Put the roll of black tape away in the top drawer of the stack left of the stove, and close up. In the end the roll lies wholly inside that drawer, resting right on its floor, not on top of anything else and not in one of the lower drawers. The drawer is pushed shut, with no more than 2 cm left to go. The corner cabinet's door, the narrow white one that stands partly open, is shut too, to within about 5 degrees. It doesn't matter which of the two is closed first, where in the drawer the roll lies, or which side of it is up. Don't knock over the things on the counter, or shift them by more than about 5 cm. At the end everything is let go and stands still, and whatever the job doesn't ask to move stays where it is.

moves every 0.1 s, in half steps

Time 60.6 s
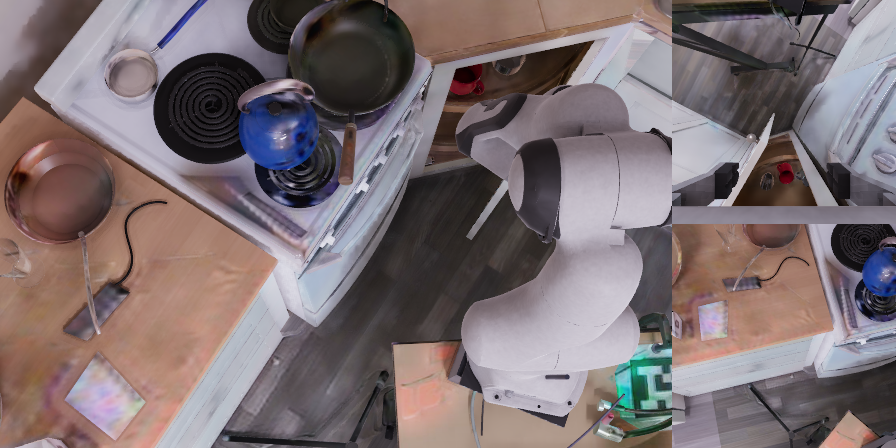C576 R591882379494599509401494508076e581737319

R566530530500508503500
R569532533501508501500
R576534537501510501500
R563528530501506501500
R566530530500506503500
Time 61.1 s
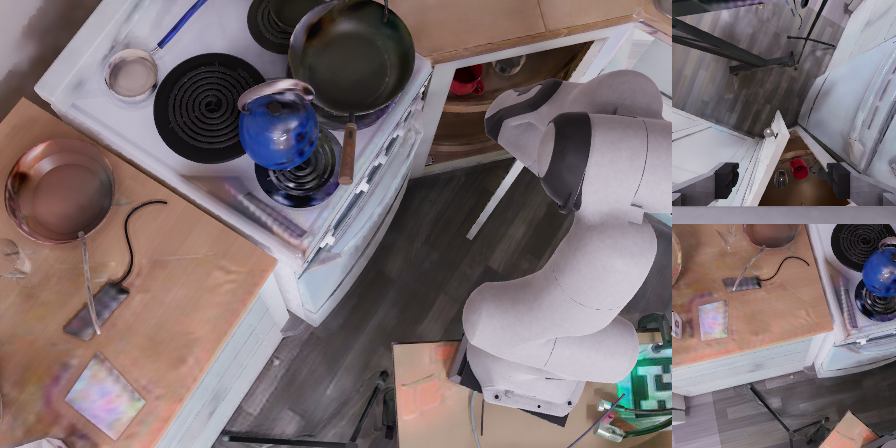C576 R604887384494599510402492517076e590742326

R569532533501508501500
R578534537503510503500e578536525
R564528531503506503500e574532518
R564538528503508503500
R564546528503508503500
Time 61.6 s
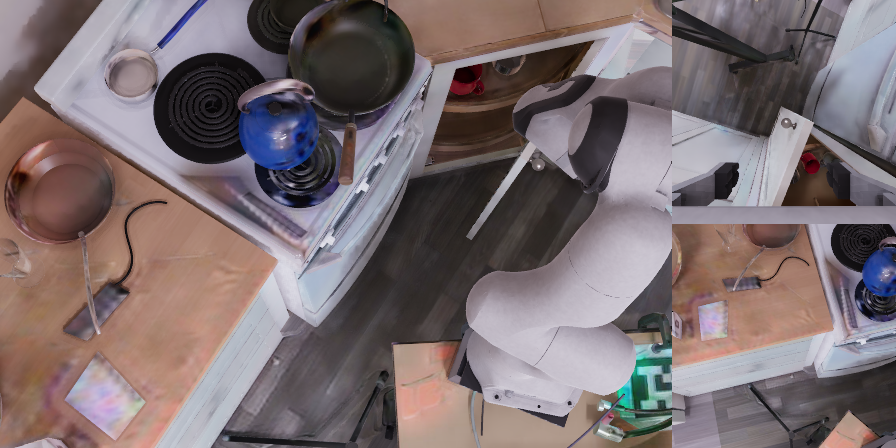C576 R617893389493599512403491524076e601748331

R563550530503508503500
R546542527e568544516
R539544523e568544513
R530542518
R526538514
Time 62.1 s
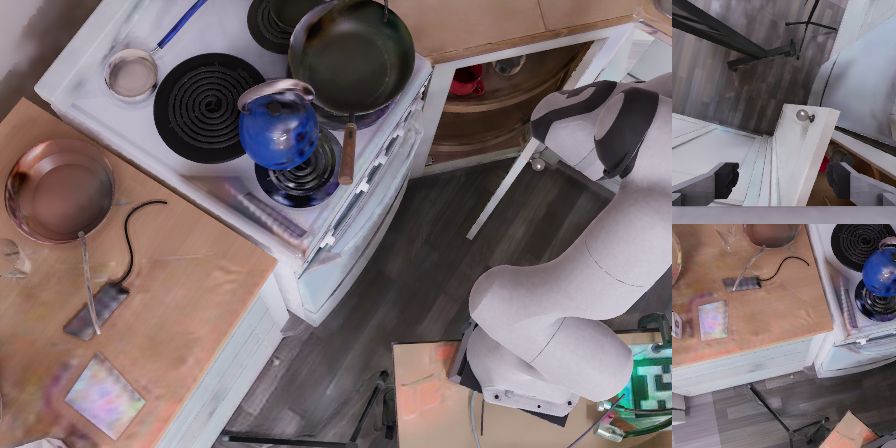C576 R625901392493599513404490527076e611755335

R520534514504498501500
R516528512e544530501
R514522511
R516518510
R516514507
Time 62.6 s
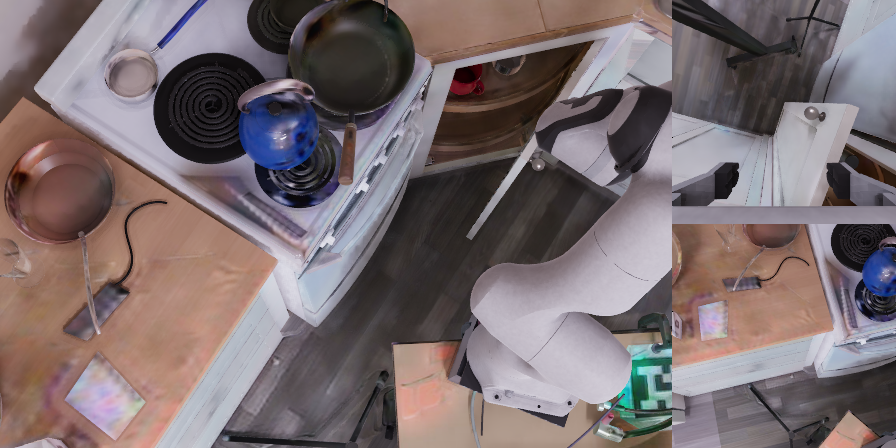C576 R628907393493599513404489527076e617761336

R513512510
R513512510
R510508507e528514491
R509504505e527510490
R510502501
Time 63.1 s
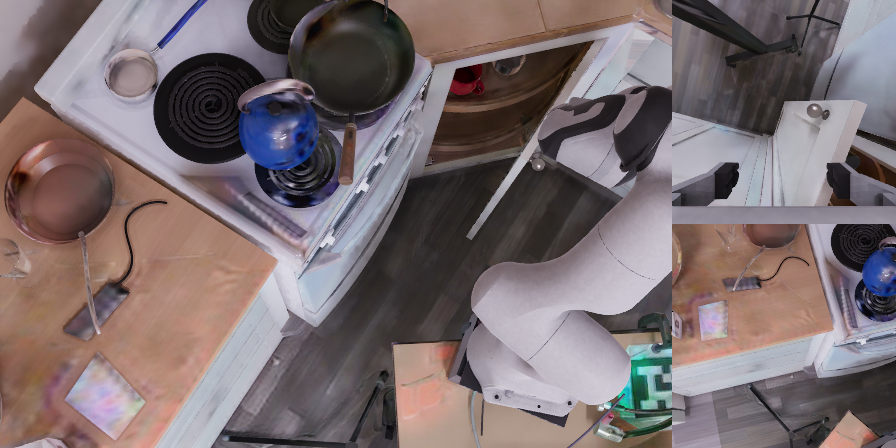C576 R629909394492599514404489527076e619763337

R510500501
R507498504
R504496504
R503496503
hold
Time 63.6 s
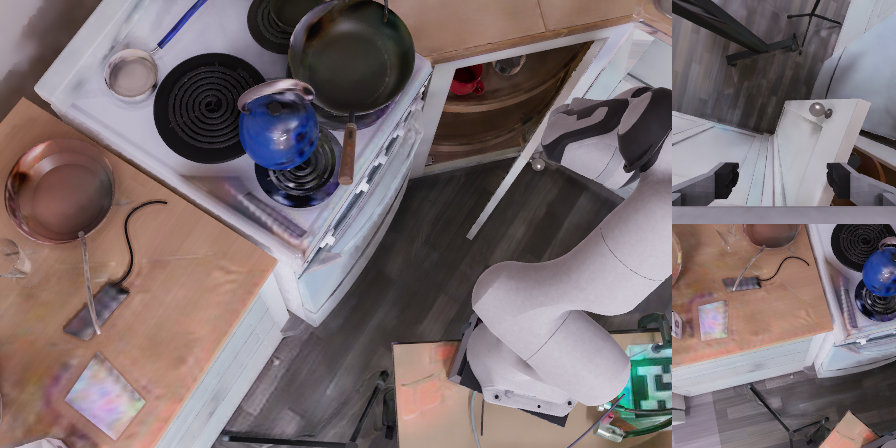C576 R630909394493599514404489527076e621763336

hold
hold
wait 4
R499516499500498500500
R497530500
R494556503
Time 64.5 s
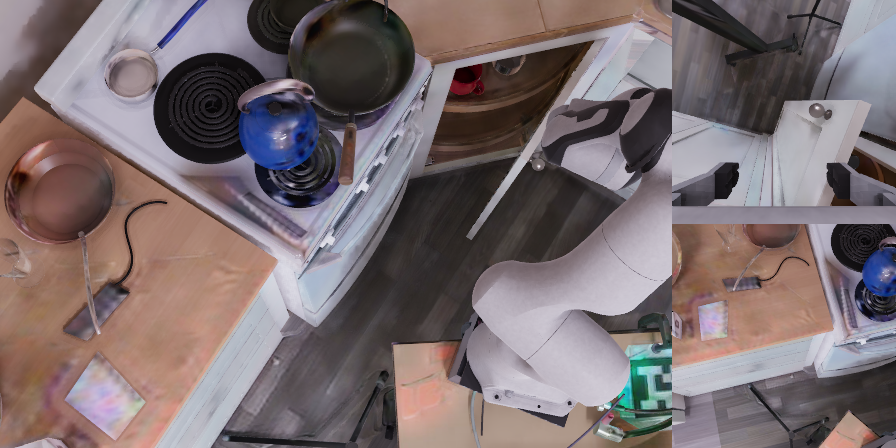C576 R629910394492599514404488526076e622765337

R493576507
R492586509
R492590511503498497500
R486566517
R485542522
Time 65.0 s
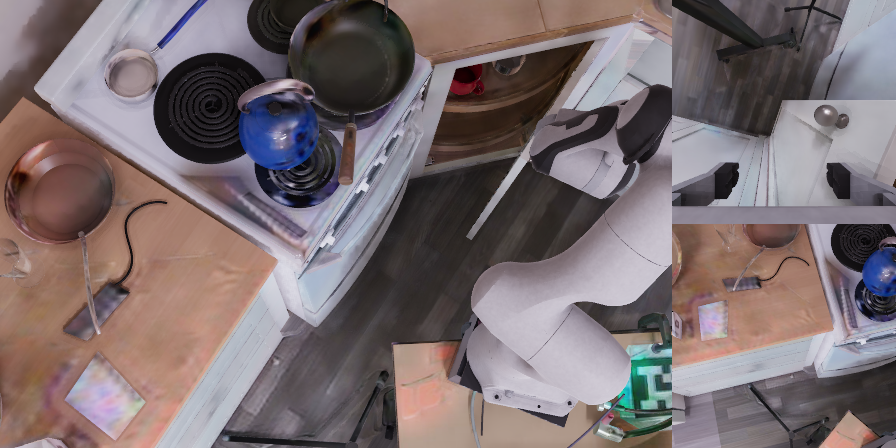C576 R626923395490598516404486526076e624776343

R479520524501494496500
R475504523503492494500
R465498528507490496500
R454498531508490497500
R440500537511488497500
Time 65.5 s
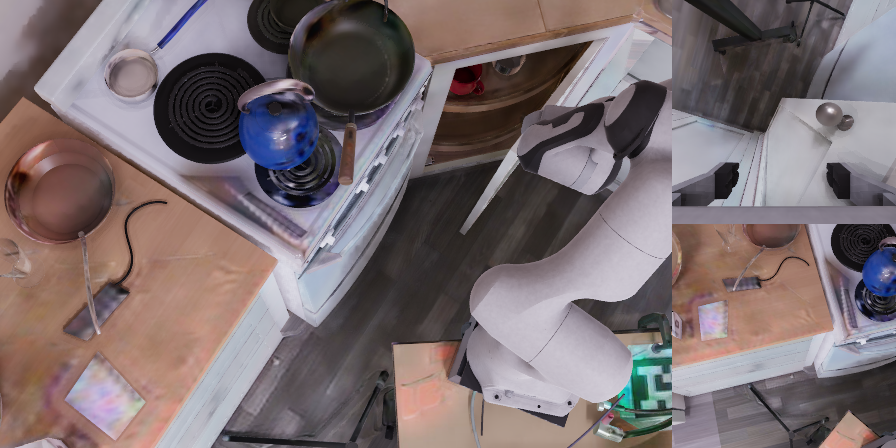C576 R619925400490598519403486521076e621779346

R427502544513484496500
R422502552514484497500
R421504560515482495500
R425504569515484495500
R431506572515484495500
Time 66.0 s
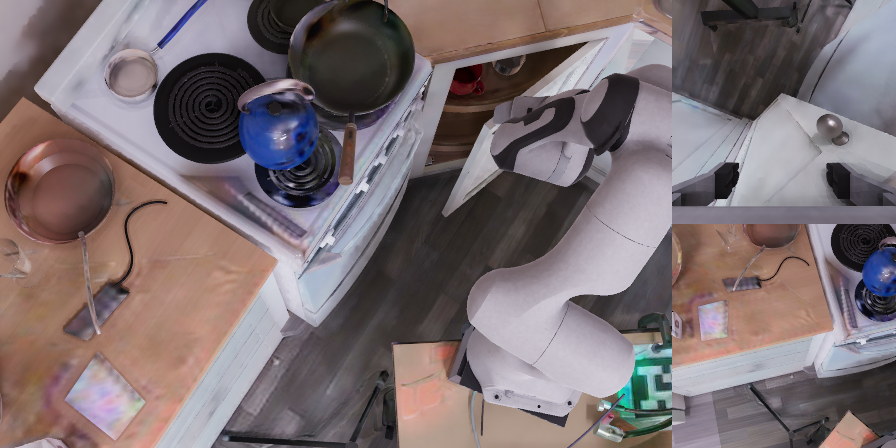C576 R604924410488596527402485509076e614781352

R456506555511488494500
R460506559511488494500
R460506564513488493500
R471504553510492493500
R469506564513490493500
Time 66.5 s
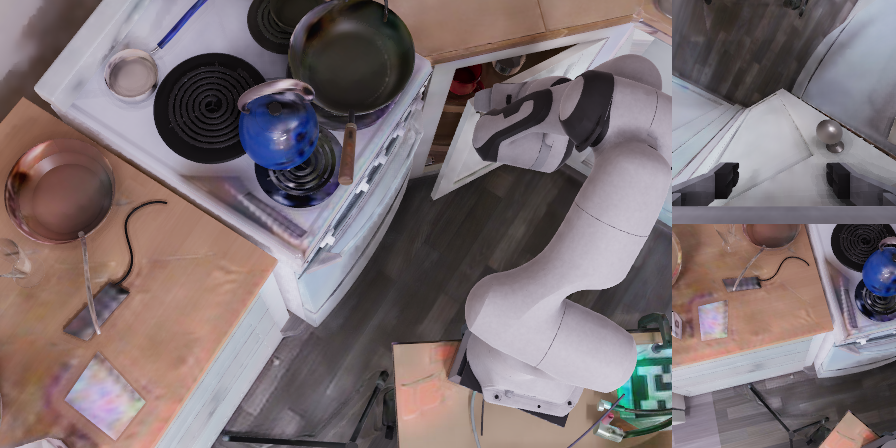C576 R595924420488594533401486501076e608785356

R467506569513488493500
R476506560511490491500
R479506560511490491500
R483506555510490490500
R490506548508492491500
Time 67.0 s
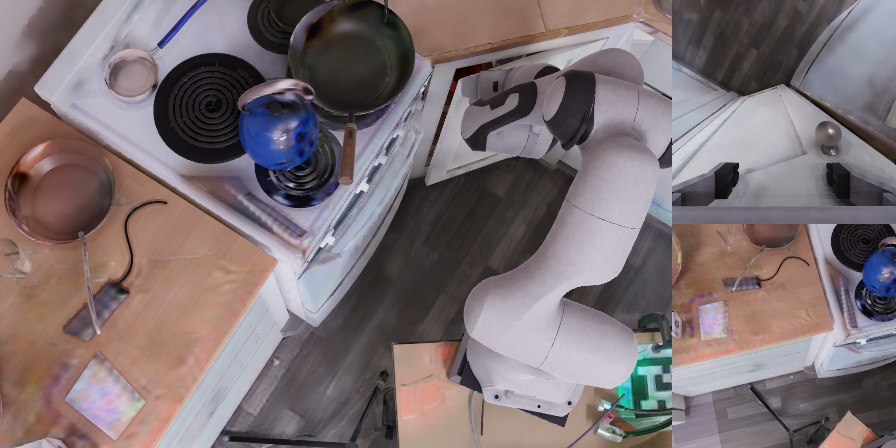C576 R590924430487592538401488496076e604789358

R494506544507492490500
R496506538507492490500
R498506534505492491500
R500504525505494491500
R500504523503494491500
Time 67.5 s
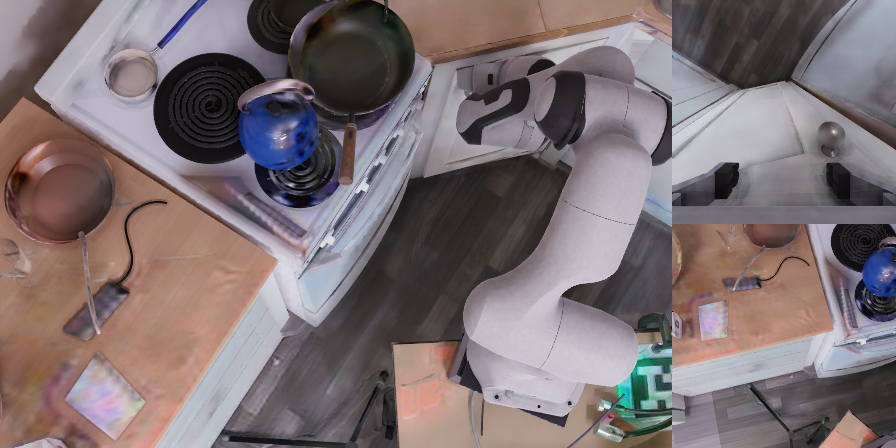C576 R588924436488591541401489494076e602791360

R502504521504492490500
R502504521504492490500
R500502523503492491500
R499502524504494493500
R500502520503494491500
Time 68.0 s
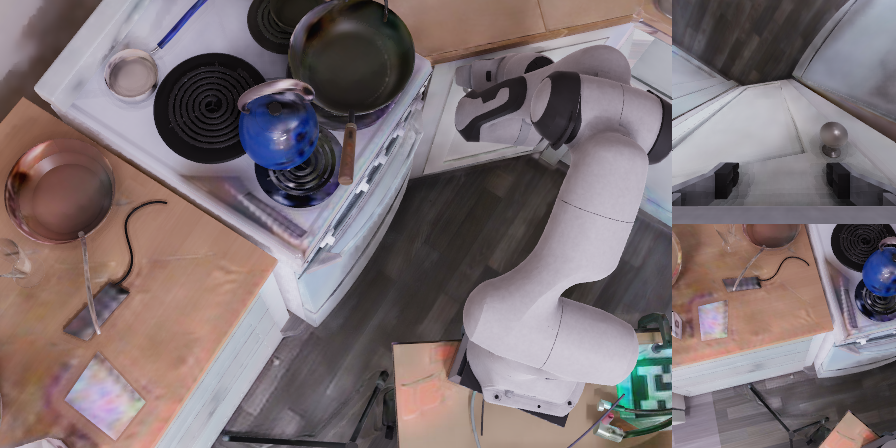C576 R587924438488590542401491492076e600792360

R502502516501494493500
R503502511501494493500
R502502510501494493500
R502502510501496493500
R503502508501496493500
R503502508500496494500
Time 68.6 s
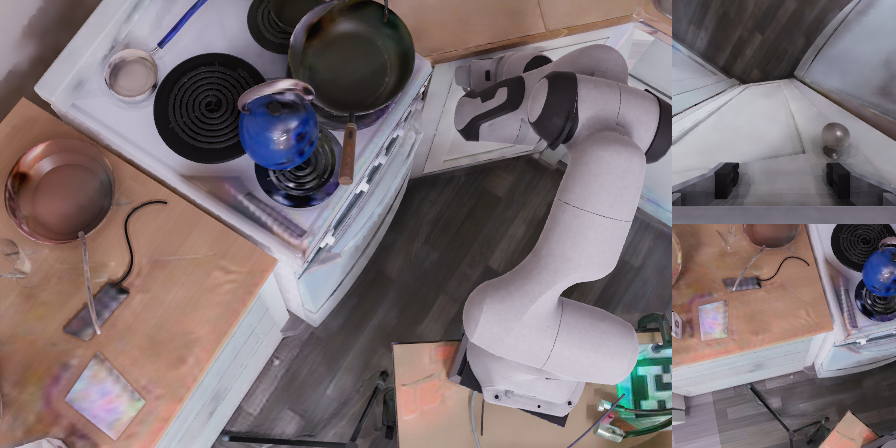C576 R587925439489590542401493490076e600793361

R502502507
R502502507
R505490489
R509480470
R516462440
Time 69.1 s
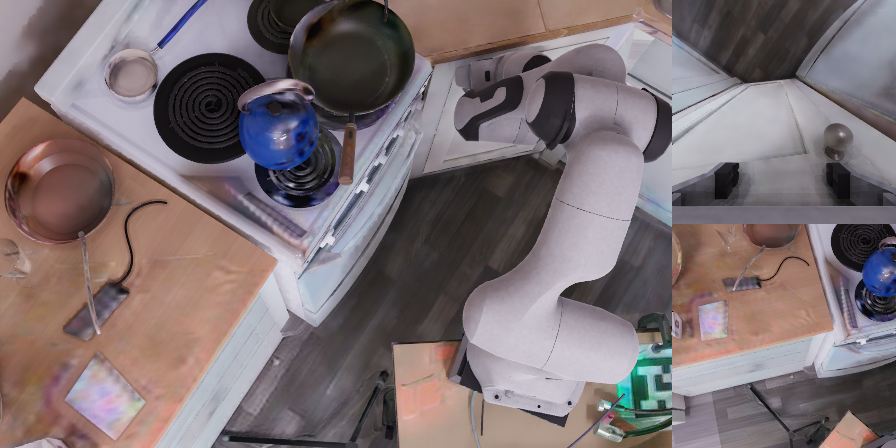C576 R588925439490590543401494489076e599792361

R521442412
R521408403493502499500
R518378406486500497500
R514348422480500498500
R509376436480500498500
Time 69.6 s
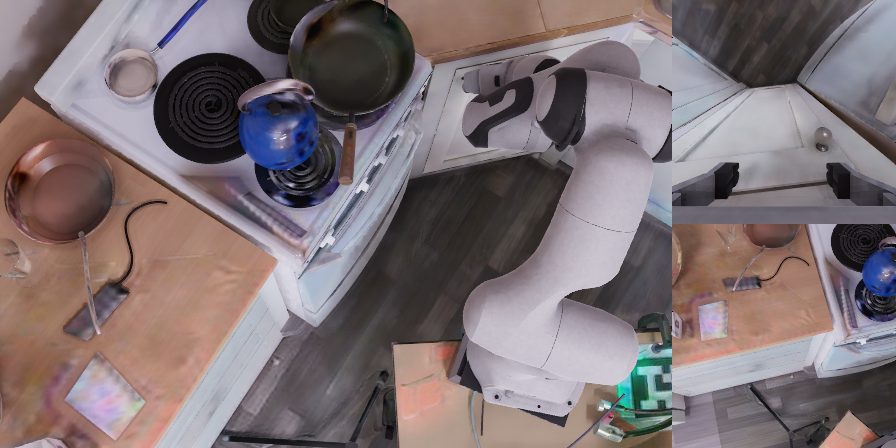C576 R591912431492591540401496489076e599779356

R504370438477502498500
R500368436476502499500
R499358435473504499500
R499388441480504500500
R500426445486504500500e503424433
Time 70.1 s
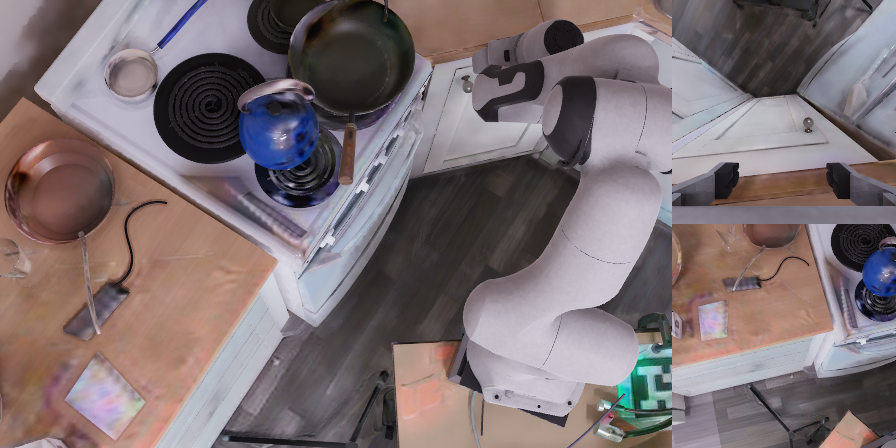C576 R592890429494595530401497489076e596759345

R499466446492504500500
R499494449493504502500
R499502455494502503500
R499500460
R501496467
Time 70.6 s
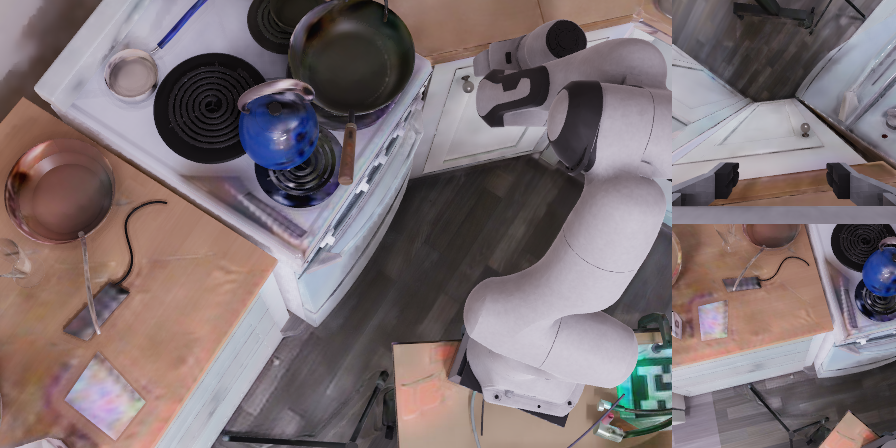C576 R592889424493596527401496490076e597755341

R501490479
R500488489
R497488497
R497494500
hold
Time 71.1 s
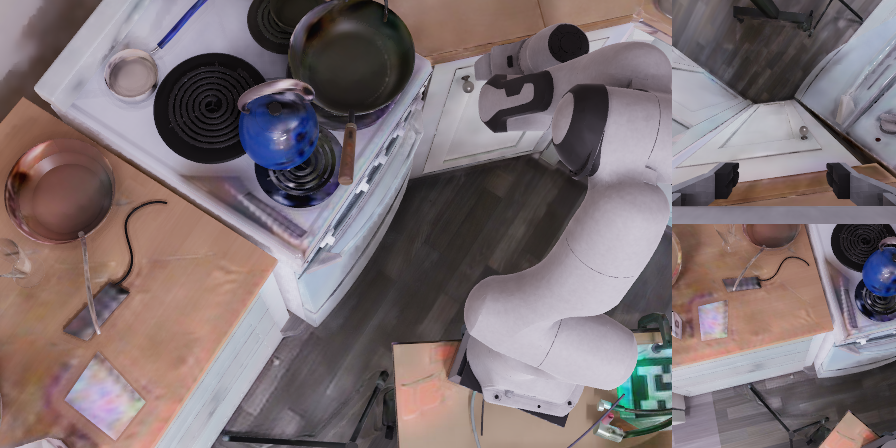C576 R592887422493596527401496490076e598754339

R500504503
R500504503
R500504503
R500504503
R500504503
R500504503
R500504503
R500504503
R500504503
R500504503
R500504503
R500504503
R500504503
R500504503
R501502504
R501502504
R501500504
R501500504
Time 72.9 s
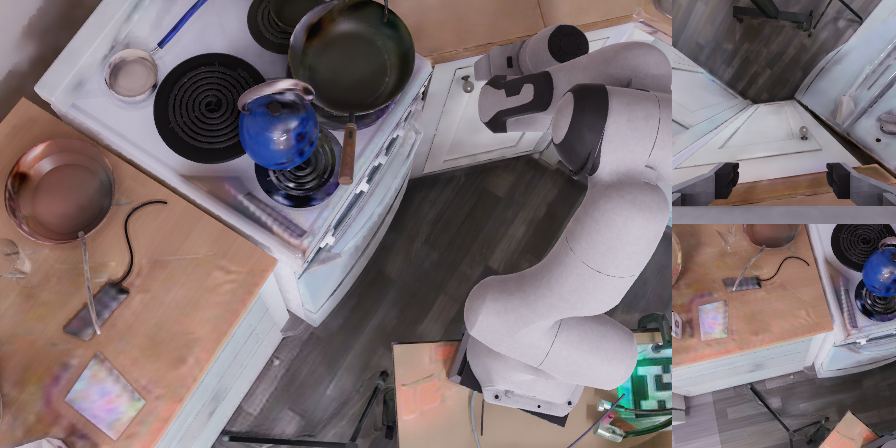C576 R592887422493596527401496490076e598754339

hold
hold
hold
hold
hold
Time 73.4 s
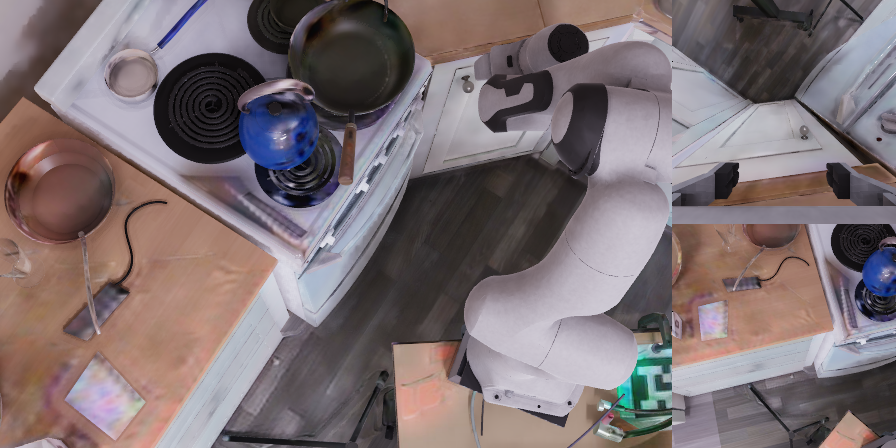C576 R592887422493596527401496490076e598754340

done
